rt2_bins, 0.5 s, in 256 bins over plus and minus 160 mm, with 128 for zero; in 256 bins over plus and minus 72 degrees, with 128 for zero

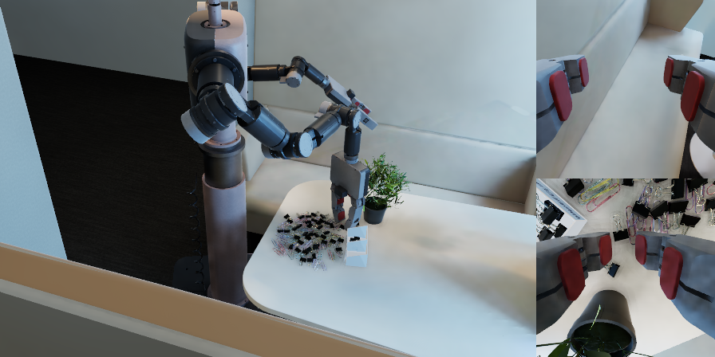R 421 -176 14, 0 0 -100, -50 86 0, 36. L 627 413 104, 77 1 -64, 0 -100 -2, 105. Base. Camera 61 -1722 1276, 5 82 -56, 100 -6 0

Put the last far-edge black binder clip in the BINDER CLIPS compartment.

0 128 127 123 128 128 128 169 128 128 128 128 128 128 2 128 128 128
